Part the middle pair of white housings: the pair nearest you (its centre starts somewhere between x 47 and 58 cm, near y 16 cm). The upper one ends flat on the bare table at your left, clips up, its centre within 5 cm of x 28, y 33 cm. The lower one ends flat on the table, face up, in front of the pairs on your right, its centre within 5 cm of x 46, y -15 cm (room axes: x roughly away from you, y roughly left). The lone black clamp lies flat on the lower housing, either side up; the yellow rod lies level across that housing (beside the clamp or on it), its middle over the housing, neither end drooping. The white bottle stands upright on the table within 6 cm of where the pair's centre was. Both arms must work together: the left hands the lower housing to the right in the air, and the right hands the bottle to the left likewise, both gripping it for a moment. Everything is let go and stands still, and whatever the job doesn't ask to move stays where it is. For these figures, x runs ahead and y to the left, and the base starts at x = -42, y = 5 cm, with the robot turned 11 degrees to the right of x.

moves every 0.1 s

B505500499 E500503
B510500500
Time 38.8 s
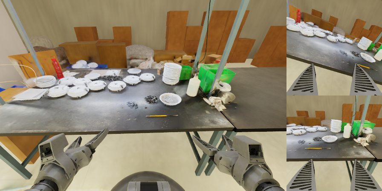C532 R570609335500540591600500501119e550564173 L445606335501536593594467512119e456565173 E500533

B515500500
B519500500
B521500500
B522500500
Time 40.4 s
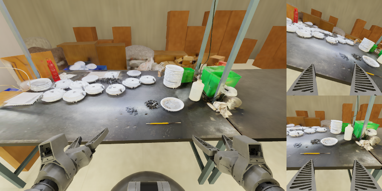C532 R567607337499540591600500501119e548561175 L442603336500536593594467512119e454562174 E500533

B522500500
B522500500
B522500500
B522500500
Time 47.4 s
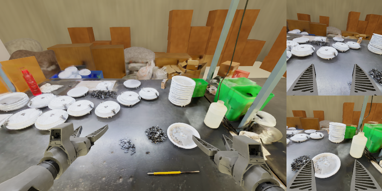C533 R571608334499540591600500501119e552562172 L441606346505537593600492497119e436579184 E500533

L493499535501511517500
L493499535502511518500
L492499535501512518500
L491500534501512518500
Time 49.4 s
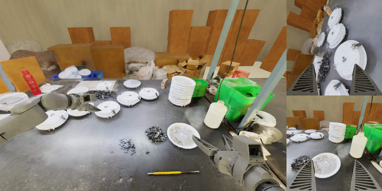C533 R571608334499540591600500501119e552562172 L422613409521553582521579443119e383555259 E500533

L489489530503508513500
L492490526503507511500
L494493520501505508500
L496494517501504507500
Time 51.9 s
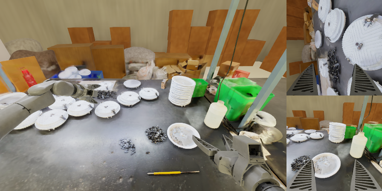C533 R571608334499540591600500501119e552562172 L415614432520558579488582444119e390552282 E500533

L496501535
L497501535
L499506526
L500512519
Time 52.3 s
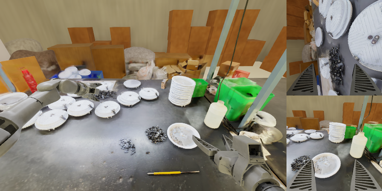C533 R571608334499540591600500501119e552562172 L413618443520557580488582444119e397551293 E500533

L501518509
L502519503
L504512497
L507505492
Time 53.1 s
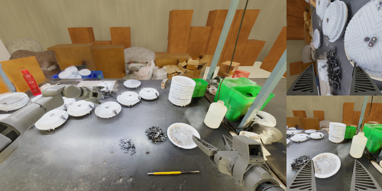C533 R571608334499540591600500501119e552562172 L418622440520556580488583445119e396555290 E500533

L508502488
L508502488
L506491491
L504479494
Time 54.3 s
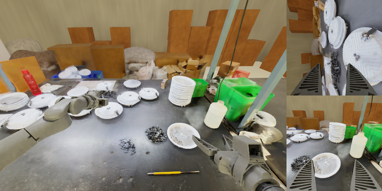C533 R571608334499540591600500501119e552562172 L430614417508544590495590457080e389565266 E500533

L515511464505493499484
L514510465505493499490
L515510465505493499483
L515510465505493499490
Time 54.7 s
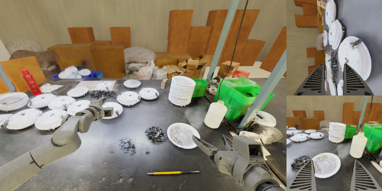C533 R571608334499540591600500501119e552562172 L436616404499536593499593464056e392573259 E500533

L515509466506493499484
L514507467506492499490
L513511468506492498484
L512512470507492498491
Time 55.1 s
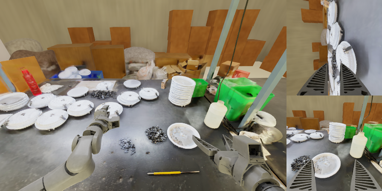C533 R571608334499540591600500501119e552562172 L443619391490526596502596474034e399583253 E500533

L508520475506492499490
L505525482505493499500
L501524490503494499500
L500523495502495499500
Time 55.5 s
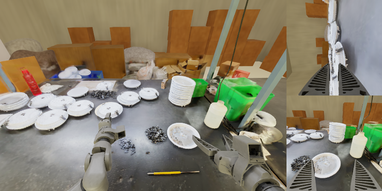C533 R571608334499540591600500501119e552562172 L445627386482520596505598481026e409592249 E500533

L498518498502496500500e519513491
L499518499501497500500e517511491
L500515499501498500500
L500512500501498499500
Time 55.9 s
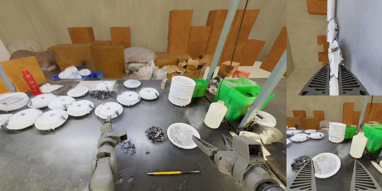C533 R571608334499540591600500501119e552562172 L445632386479517596505599484026e415596246 E500533

L499511500
L499510499501499499500
L499508499
L500509499
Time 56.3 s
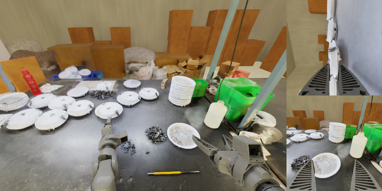C533 R571608334499540591600500501119e552562172 L445635386478516596506599485026e417597246 E500533

L499507500500499500500
L499507500
L499507500
L500507500501499499500
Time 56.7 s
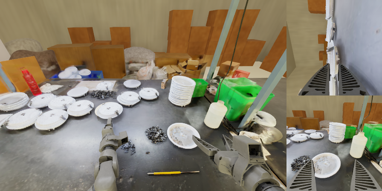C533 R571608334499540591600500501119e552562172 L445637386477515596505599486026e418598246 E500533

L499504500
L499503500
L499502500
L499502499
L499502499
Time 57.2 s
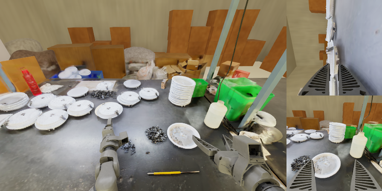C533 R571608334499540591600500501119e552562172 L445637386477514596506599487026e419598246 E500533

hold
hold
L497502507
L495504513
L495501516
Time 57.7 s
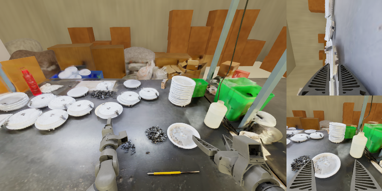C533 R571608334499540591600500501119e552562172 L443639388477515596506599486026e419598247 E500533

L497500516
L497499514
L498498512
L499498507500500500474
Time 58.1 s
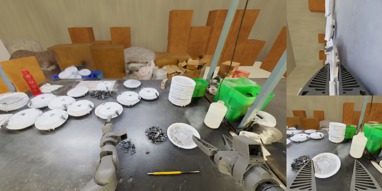C533 R571608334499540591600500501119e552562172 L442638393477514596506599487018e420598251 E500533

L500499504500500500474
L500503501499500500490
hold
hold
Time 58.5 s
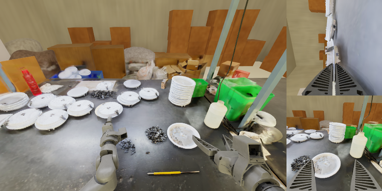C533 R571608334499540591600500501119e552562172 L442638394477514596506599487005e419598251 E500533

hold
L500494500
L500486500
L500475500
L499466501
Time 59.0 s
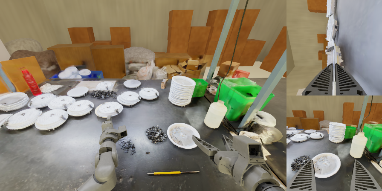C533 R571608334499540591600500501119e552562172 L443633394477516596507599485005e418597252 E500533

L499469501
L499475501
L499485501
L498490501
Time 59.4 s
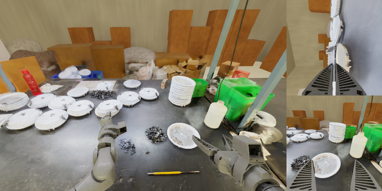C533 R571608334499540591600500501119e552562172 L443627394477516596506599485004e416596253 E500533

L499494500
L499495500
L499495500
L499495500
L499496500
L499498500
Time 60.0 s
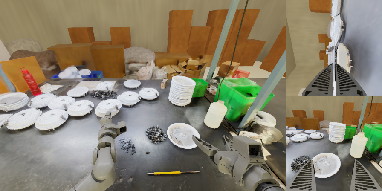C533 R571608334499540591600500501119e552562172 L442626394477515596506599486004e415595252 E500533

hold
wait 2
L496499492
L491500485500502500496
L485502476500504500496
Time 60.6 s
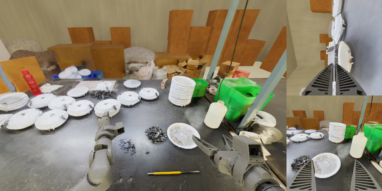C533 R571608334499540591600500501119e552562172 L439624390478514597506599487004e412594248 E500533

L485505470499505500496
L486507466498505500496
L486508466498505500496
L486508466498506500496
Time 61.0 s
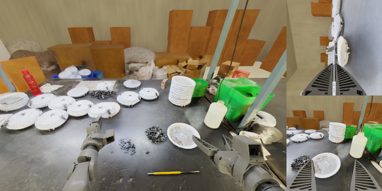C533 R571608334499540591600500501119e552562172 L432624379483514598505599487004e402586235 E500533

L487508465498506500496
L488508464498506500496
L487510464498505500496
L487510464497505500496
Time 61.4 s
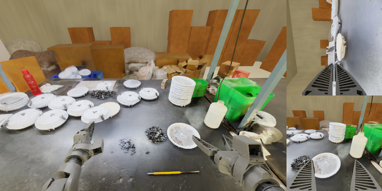C533 R571608334499540591600500501119e552562172 L424624367489513599503599487004e393574223 E500533

L487510464497506499496
L488510464498506499496
L488512463497505500496
L486512463497505500496
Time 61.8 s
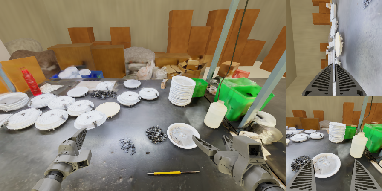C533 R571608334499540591600500501119e552562172 L418624355496513599502599487004e388560214 E500533

L485511463497505499496
L485512463497505499496
L485511463497505499496
L484510463497505499496
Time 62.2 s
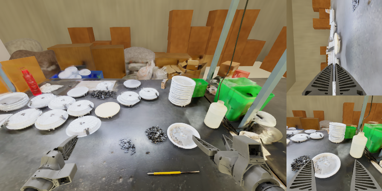C533 R571608334499540591600500501119e552562172 L412624342503514599501599486004e386548207 E500533

L483510462497504499496
L482510463498504499496
L481509464498504499496
L481508465498504499496
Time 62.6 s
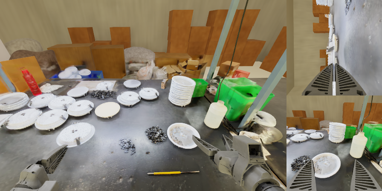C533 R571608334499540591600500501119e552562172 L405626329510515598500599485004e385539202 E500533

L481508465498503499496
L484513471498503500496
L488517477498503500496
L493520488e504510495
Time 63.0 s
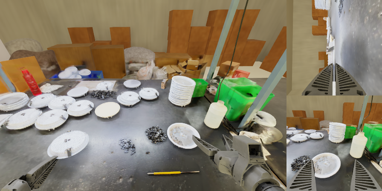C533 R571608334499540591600500501119e552562172 L400631319514517598499599483004e385536201 E500533

L498521496498500500496e505516494
L497516502497499500496
L498513502497499500496
L498511501496500500496
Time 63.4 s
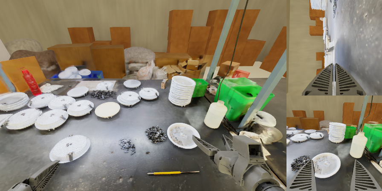C533 R571608334499540591600500501119e552562172 L400637319514521597499598479004e386539201 E500533

L498511501496500500496
L498510500496499500496
L498510499495499500496
L498508499495499500496
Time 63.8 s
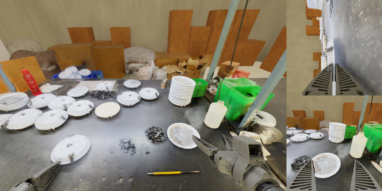C533 R571608334499540591600500501119e552562172 L399640319514526596498597474005e386538201 E500533

L498508499495499500496
L498508498495499500496
L498507499495500500495
L499507498495500500495
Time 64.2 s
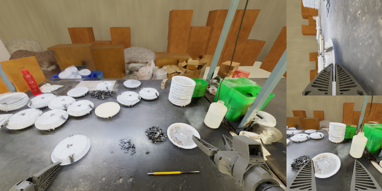C533 R571608334499540591600500501119e552562172 L399642319514531594498595469005e385536202 E500533

L499508498494499500495e502497494
L500506498496499500495e503499493
L500502498
L500502499
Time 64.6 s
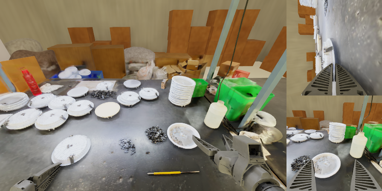C533 R571608334499540591600500501119e552562172 L399643319513535593497594465006e386536200 E500533

L500502499
L500502499
L500502499
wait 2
L500499498500500500514
L500497497500500500508
L499496493500500500508
L499496490
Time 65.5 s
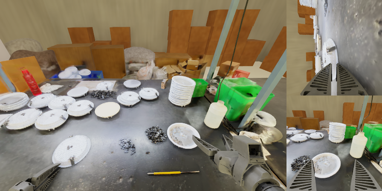C533 R571608334499540591600500501119e552562172 L399643317513535593498594465014e386534199 E500533

L498492488e507494485
L498487488e510492481
L498478492500500500509
L500471495500500500509
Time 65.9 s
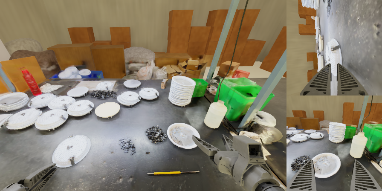C533 R571608334499540591600500501119e552562172 L398636314513535593497594466020e389530193 E500533

L501475496500500500509e513485479
L501482496499499499505e516494477
L499488499
L500494501
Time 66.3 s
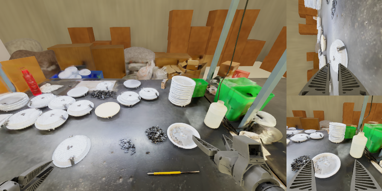C533 R571608334499540591600500501119e552562172 L398630313513536593498593464026e393527187 E500533

L499498501
L500498501
L500498501
L499498501
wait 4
R495501504502498497500 L504500508501500500500
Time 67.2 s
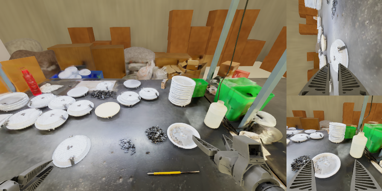C533 R571608334499540592600499502119e553563172 L398629313513535593498594465026e393528187 E500533

R490501508503496493500 L509500516502499500500
R483502512505493489489 L513499527502498500500e505524496
R479502515507491487489 L515497533503497501500e506529498
R477503517508490486487 L515495536504497501500
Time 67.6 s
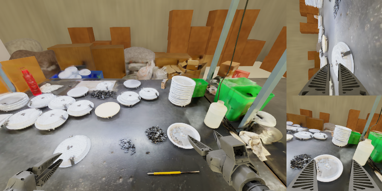C533 R564609338496534594598483510106e559566173 L404630322511533594499594467026e394535187 E500533

R477502517507490486494 L515495536503497500500
R477502517507490486489 L515496536503497500500
R477501518508490486493 L516495537504497500500
R476502518508490485489 L515495537504498501500
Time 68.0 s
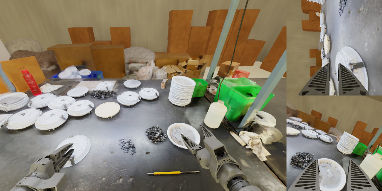C533 R556611345489526596590463521091e567572177 L411630335507530595501595470026e394546192 E500533

R476501517507491485493 L515494537504498501500
R477501517507491486489 L515494537503497501500
R477501517508490486493 L515493538504497501500
R477502517508490486490 L514492538504497500500
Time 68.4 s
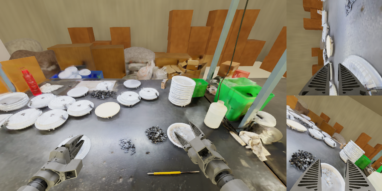C533 R547612351482520596578443527076e574579184 L418630348504527596502596473026e394559199 E500533

R476502517507490486494 L513494537504497500500
R477501517507490486489 L513494537504497501500
R476501517508490486493 L512494537504497501500
R476502517508490486489 L512493538504496501500
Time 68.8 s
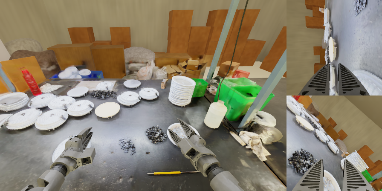C533 R538614357472515595561427530062e581586192 L425630361501524597502597476026e396571209 E500533

R477502517508490485493 L512493538503496500500
R477501517507490485489 L512493538503496500500
R477502517507490486494 L512493537504497500500
R478502515507491487491 L510496535504497500500
